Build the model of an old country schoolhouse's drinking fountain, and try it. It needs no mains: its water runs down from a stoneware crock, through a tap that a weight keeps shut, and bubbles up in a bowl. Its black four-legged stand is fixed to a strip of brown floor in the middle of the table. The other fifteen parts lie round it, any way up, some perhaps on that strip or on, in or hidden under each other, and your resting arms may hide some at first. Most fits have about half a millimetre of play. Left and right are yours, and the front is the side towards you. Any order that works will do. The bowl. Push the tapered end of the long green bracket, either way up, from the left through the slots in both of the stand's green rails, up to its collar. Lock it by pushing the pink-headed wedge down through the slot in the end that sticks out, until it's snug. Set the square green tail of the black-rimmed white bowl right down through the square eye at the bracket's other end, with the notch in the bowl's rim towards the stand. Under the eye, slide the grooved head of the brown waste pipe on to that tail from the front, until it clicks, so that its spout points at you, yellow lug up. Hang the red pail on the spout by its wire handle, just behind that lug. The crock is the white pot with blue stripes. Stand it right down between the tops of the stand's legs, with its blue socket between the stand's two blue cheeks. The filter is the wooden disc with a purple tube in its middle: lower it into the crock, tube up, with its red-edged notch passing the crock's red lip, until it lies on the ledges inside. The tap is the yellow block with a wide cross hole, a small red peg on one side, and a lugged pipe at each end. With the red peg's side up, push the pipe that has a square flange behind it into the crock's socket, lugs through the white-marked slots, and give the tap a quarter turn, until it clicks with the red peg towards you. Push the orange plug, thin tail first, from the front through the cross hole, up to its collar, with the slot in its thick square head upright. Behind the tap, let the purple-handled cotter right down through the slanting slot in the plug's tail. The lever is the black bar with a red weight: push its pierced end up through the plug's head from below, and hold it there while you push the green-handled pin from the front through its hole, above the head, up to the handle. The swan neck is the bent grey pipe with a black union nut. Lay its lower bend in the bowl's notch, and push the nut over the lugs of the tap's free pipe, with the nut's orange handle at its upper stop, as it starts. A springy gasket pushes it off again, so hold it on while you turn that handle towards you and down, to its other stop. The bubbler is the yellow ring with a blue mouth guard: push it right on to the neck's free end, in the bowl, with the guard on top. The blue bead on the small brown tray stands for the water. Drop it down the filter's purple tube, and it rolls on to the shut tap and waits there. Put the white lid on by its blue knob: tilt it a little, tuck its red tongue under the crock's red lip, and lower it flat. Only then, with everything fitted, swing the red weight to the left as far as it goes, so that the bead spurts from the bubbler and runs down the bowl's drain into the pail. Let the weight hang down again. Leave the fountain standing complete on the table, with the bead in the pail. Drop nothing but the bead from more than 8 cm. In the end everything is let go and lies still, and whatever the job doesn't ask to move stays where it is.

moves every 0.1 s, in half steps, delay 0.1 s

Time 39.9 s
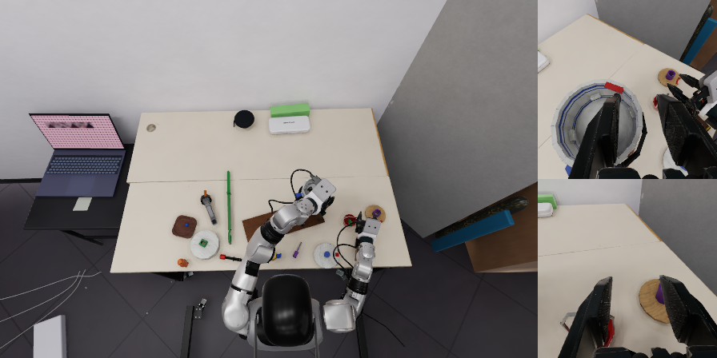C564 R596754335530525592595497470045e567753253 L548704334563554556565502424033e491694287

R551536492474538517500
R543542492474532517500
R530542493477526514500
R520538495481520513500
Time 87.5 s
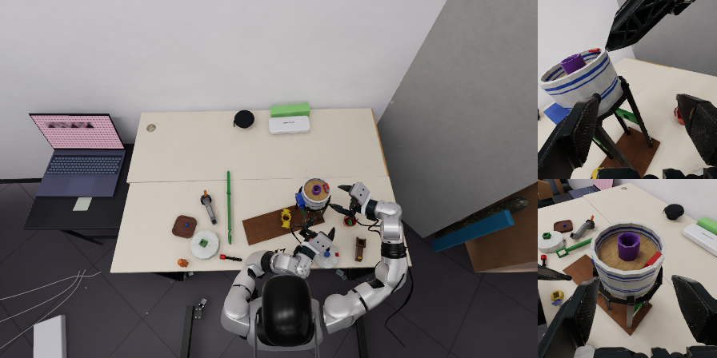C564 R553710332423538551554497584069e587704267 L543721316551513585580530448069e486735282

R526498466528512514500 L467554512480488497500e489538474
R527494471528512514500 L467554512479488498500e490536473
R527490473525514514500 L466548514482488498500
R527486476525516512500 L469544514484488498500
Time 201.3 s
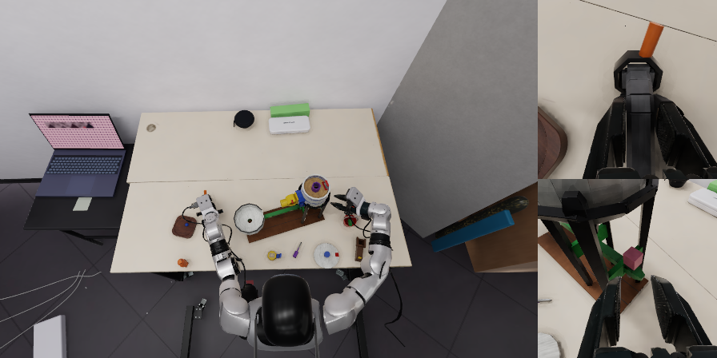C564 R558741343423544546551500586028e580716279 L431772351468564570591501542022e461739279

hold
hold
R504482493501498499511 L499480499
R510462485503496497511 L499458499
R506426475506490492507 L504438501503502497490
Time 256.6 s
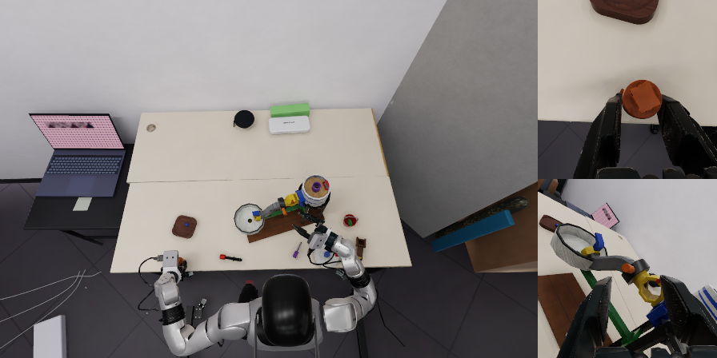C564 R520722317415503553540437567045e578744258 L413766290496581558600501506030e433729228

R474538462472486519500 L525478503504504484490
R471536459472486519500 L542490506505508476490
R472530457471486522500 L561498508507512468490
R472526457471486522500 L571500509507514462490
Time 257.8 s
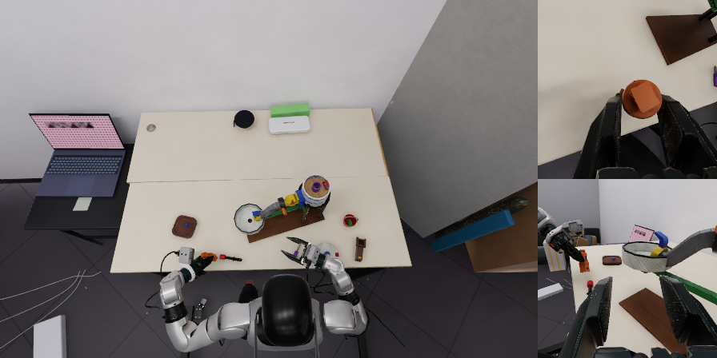C564 R510737298409492540541498591045e570752240 L444760294554558561581445480030e435734230

R481502460470494529500e492498463 L575480502508516456490
R482500462470494529500 L575478502508516456490e507514507
R483496463470494529500 L571476501506516458490e507512507
R483494466469496531500 L569474502509516458490
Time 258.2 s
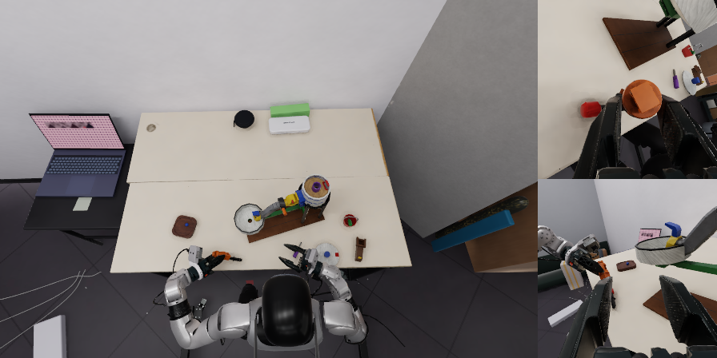C564 R508738293410486542539521590045e568752233 L457757295571541557564430470030e436737232

R485494467469496531500 L564472502509516460490
R486494469469498531500 L562472501509516460490
R489492474474498525500 L558470499507516462490
R489490477480498520500 L558470499507514462490
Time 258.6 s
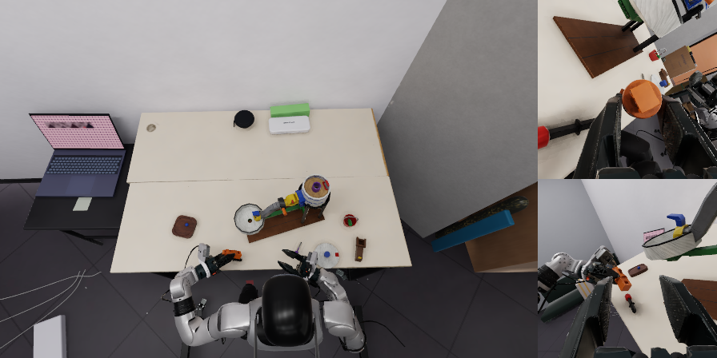C564 R507739290414480546535542584045e566751228 L467753295583522552546420461030e438740234

R490490484490496513500 L554468498506514463490
R493490487496496510500 L552468496506514463490
R493492490499496507500 L551468495506516466490
R493492490497498506500 L548470495506516466490
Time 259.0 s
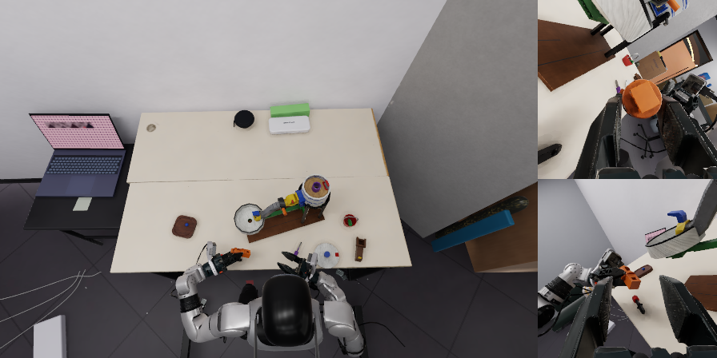C564 R507738289414479546533546582045e565751226 L475748296588504546528415455030e441744236

R494492491497498506500e508496500 L545470495505514468490
R494492491e510496502 L542470495505514468490
R494492491 L540470495506514469490
R497496497 L538470493505514470490
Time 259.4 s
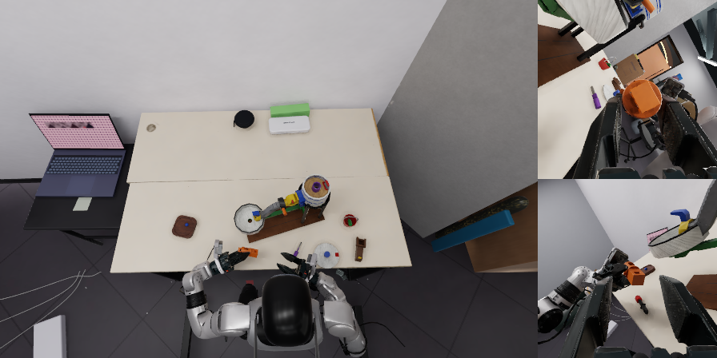C564 R506738288414477546531548582045e566750226 L482744295591487539509414450030e445747238

L537470495505512470490
L535470493505512470490
L533472493505512473490
L528474495505512473490
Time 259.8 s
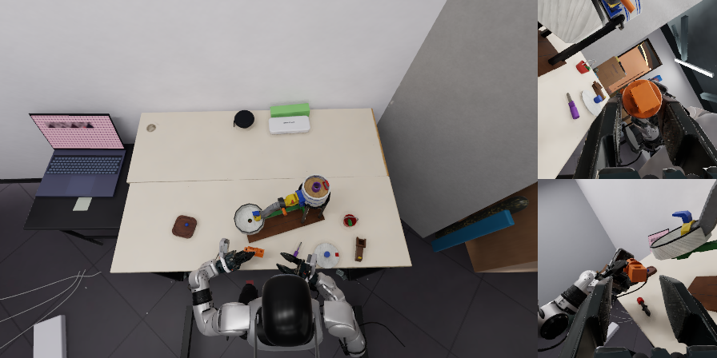C564 R506738288414477546531548582045e566751226 L487740295590474534495415448030e447750240

L520478495503508480490
L518482496503508483490
L517482495503508483490
Re511496506 L520480495504508482490
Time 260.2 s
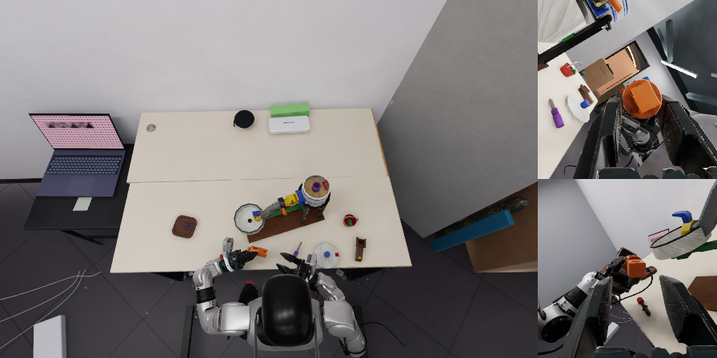C564 R506738288414477546531548582045e566750226 L489738294589467531488416447030e449751241

Re511496506 L516484496503506486490
L516484496503506486490
L517482495503508483490
L517482495503508483490
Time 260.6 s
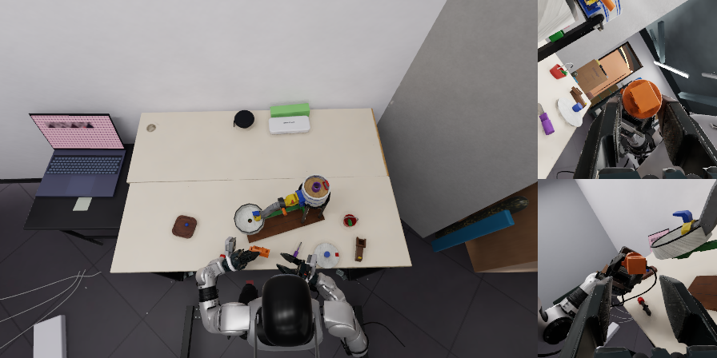C564 R506738287414477546531548582045e567750226 L491737294588462529482417446030e451752242

L513484496502506487490
L509488497502506490490
L507490496501504493490
L506492497501504493490
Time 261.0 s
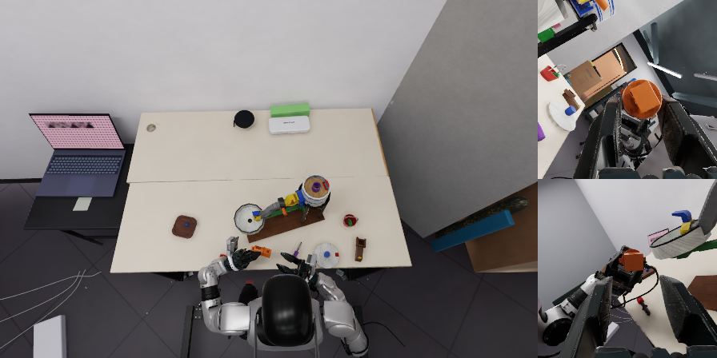C564 R506738288414477546531548582045e567750226 L492736294587459527479418446030e452752242

L506492497500504494490
L506492497500504494490
L504494496500502494490
L503496497
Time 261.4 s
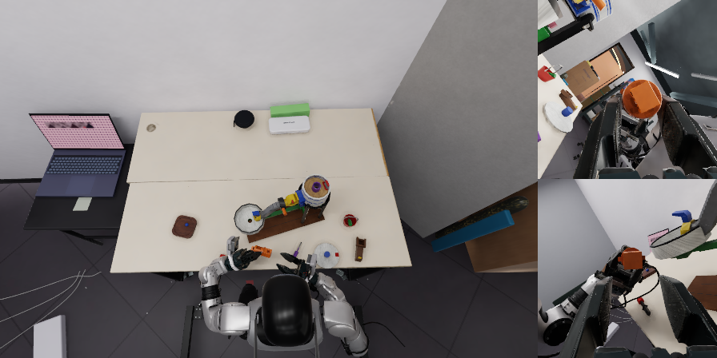C564 R506738288414477546531548582045e567750226 L492735294587458526477419446030e452752243

hold
hold
hold
hold
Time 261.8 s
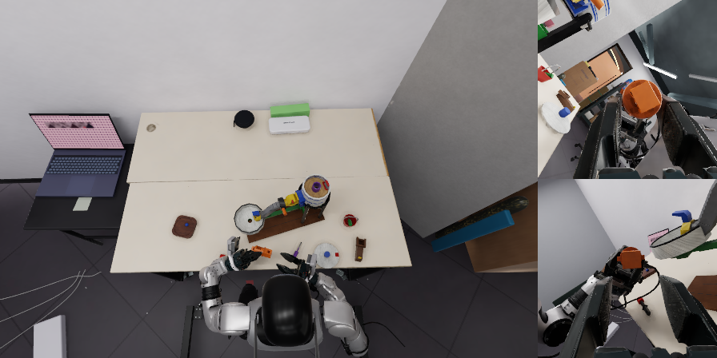C564 R506738288414477546531548582045e567751227 L493735294586457526476419446030e452752243

R484496507503500500495
R469492514506500503495
R472496511
R472500508503502500500
R474500508
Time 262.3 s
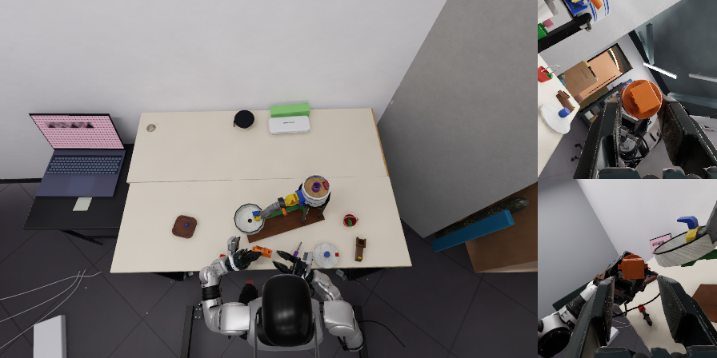C564 R502736290415475546531546583041e564753230 L493735294586457526476419446030e452752243

R473496510
R477500505501500499500
R484502504
R487502504
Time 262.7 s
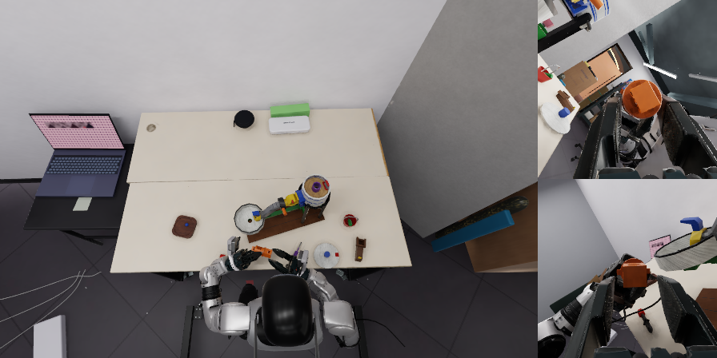C564 R498736291415474546531545583041e561754232 L493735294586457526476419446030e452752243

R486498506
R484496507
R484498507
R490500504
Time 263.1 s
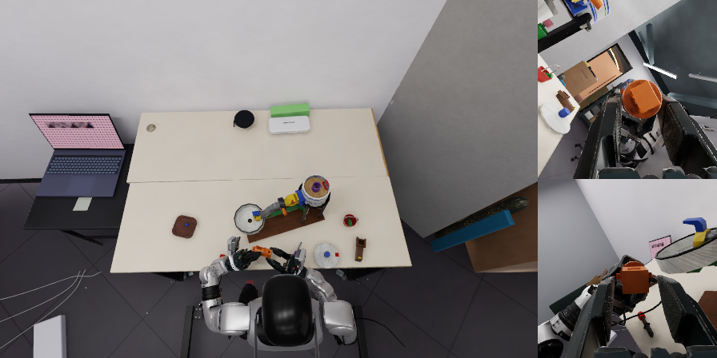C564 R496735292415473546531545583040e560755233 L493735294586457526476419446030e452752243

R493502501
R497502500
hold
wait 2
R496498499
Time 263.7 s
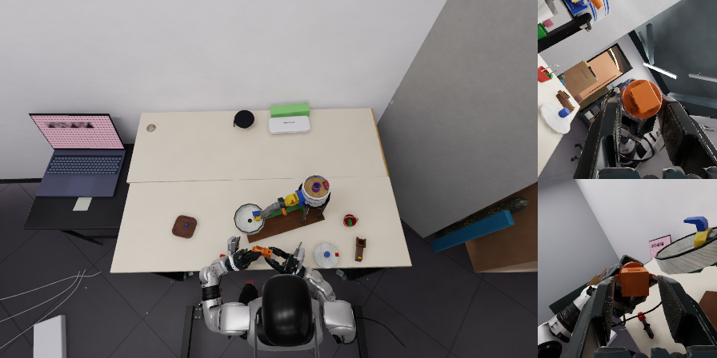C564 R495735293415474546532545583040e560756234 L493735294586457526476419446030e452752243

R493498499
R496498499500500500469
R499498499501500501469
R499498499501500501482
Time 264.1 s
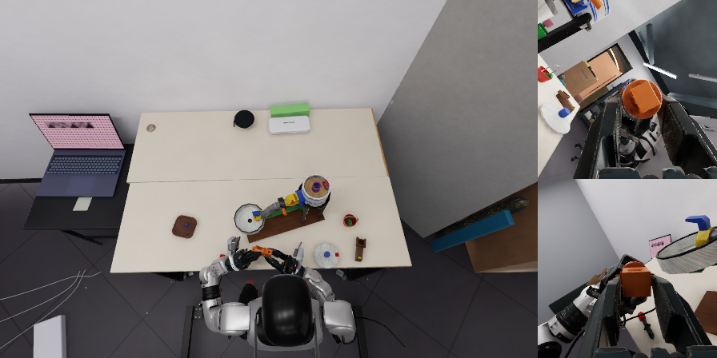C564 R495735292415474546532545583022e559756234 L493735294586457526476419446030e452752243

R500498500501500501488
R500498500500500500488
R500498500500500500488
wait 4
L500500500500500500514
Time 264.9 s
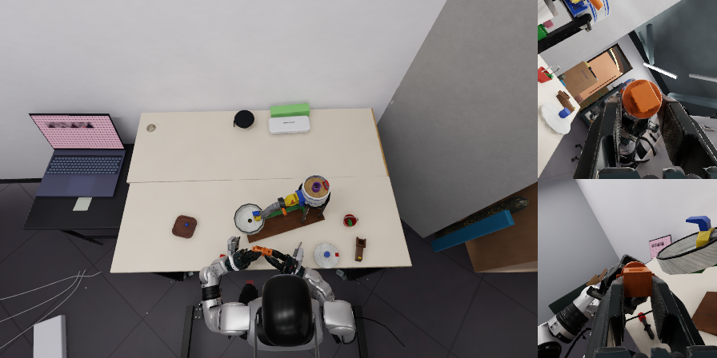C564 R495735292415474546532545584022e559756234 L493735294586457526476419446030e452752243

L500498500
L500498500500500500519
L500498500500500500510
L499500501500498500505
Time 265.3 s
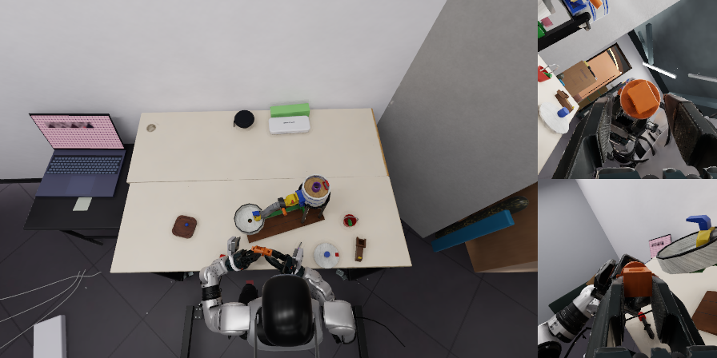C564 R494735292415474546532545583022e559756234 L493735293586457526475419446050e452752242

hold
L489506497
L479510496
L468518493
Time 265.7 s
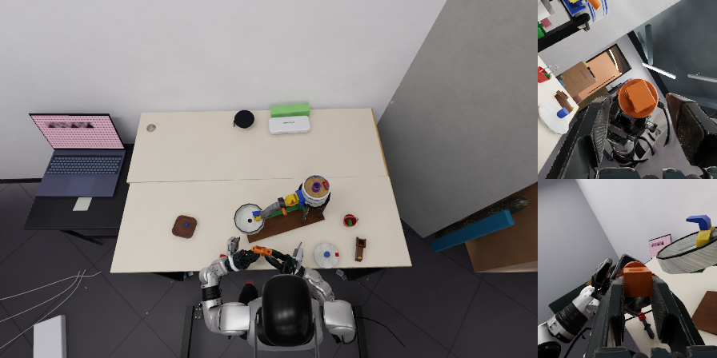C564 R495735292415474546532545583022e559756234 L491735293586456526475420446051e451752242

L462526493
L465526493
L468524493
R507502504503506497490 L475510494504500507500
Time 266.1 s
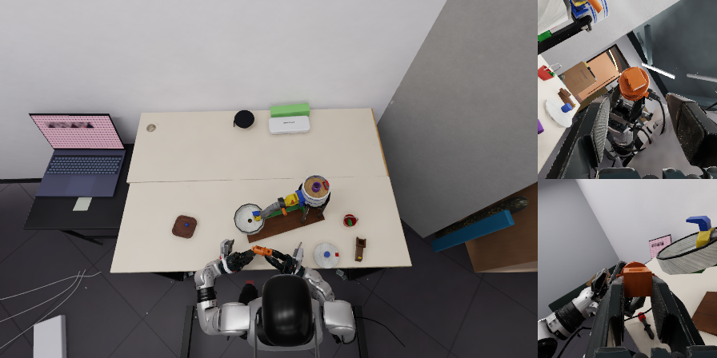C564 R495735292415474546532545584022e559756234 L485738291586455526475420446051e448750241

R514504511503512494490 L480500497510500513500
R531508523506522489490 L476488504520498520519
R541512533509530483490 L470478510528496526519e459466512
R549510539511536483490 L472470517535494530511e456460518
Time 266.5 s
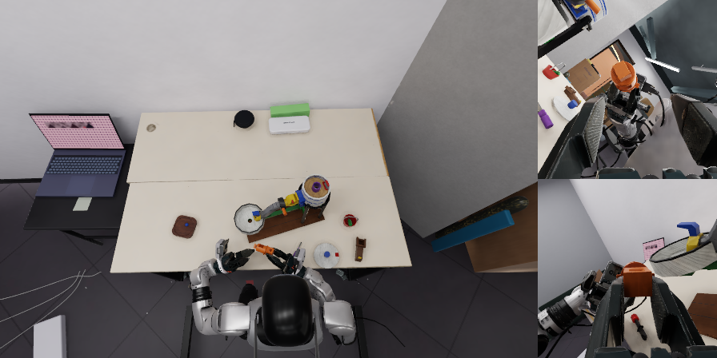C564 R498735295419476553541541581022e560755233 L481736292590462523483423438068e444747242

R550508540513538482490 L477464520535494527500
R552504539511538483490e513494490 L491462525535496527500
R552500536513536485490e513494493 L498462527535496530500
R549496533513536485490 L511466528535496533500
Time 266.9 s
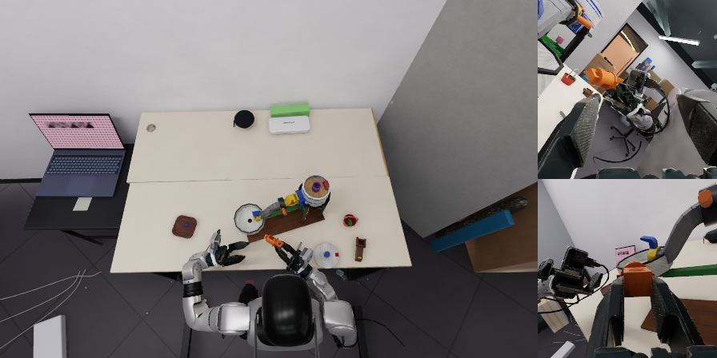C564 R507736302431479569563529572022e560754231 L480729296595475516497438422069e438741247

R549494533514536486490 L522472529534496534500
R546490530516536485490 L531476526531498531500
R545488529514534486490 L534482523527500530500
R542484526516534487490 L535488522524500527500e493478532
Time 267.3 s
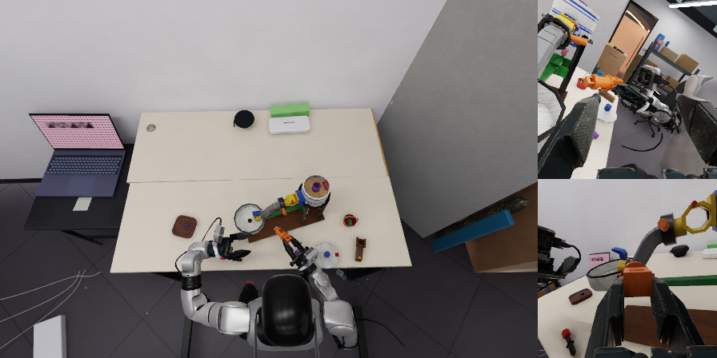C564 R514734307442477579576519562022e560754230 L485724299598486512504452412069e437738253

R541482524516532487490 L537492520521500524500
R537480520516532487490 L535490519521502521500
R535480519516530487490 L535486519520502517500
R534474517518530490490 L531490520517500517500
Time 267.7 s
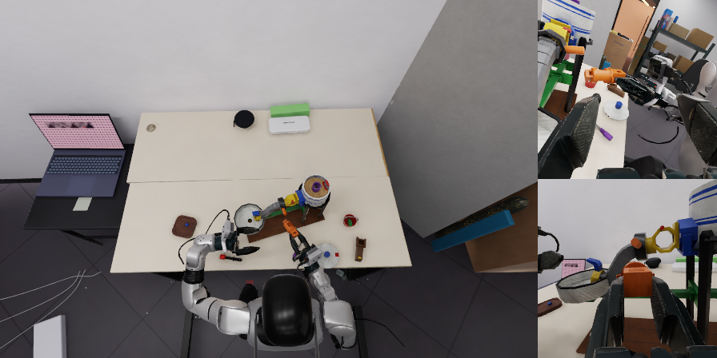C564 R520731311456473585587509548022e559755230 L491722302600497508507464407069e437736258

R534470517521532490490 L528494520515498516500
R528474517517528492490 L527494519514498514500
R521482516513524490490 L525492520514498511500
R511492517507514493490 L525492520514498511500
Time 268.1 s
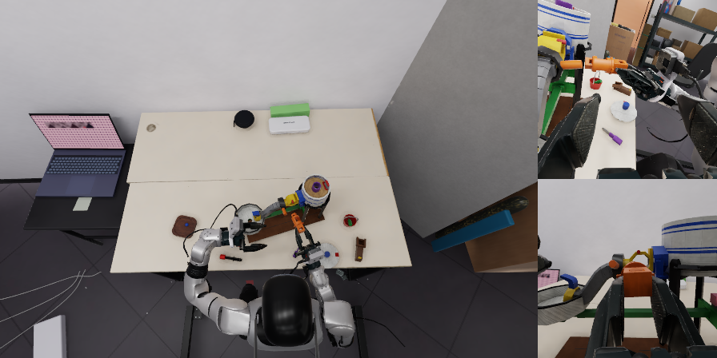C564 R525725313468464588594501534022e556756232 L497720304600504507508473404069e438734264

R504500518503508494490 L522494520513498510500
R498506516 L514496517510498507500
R498510516 L510496516508498506500
R498510518 L510494516508496506500
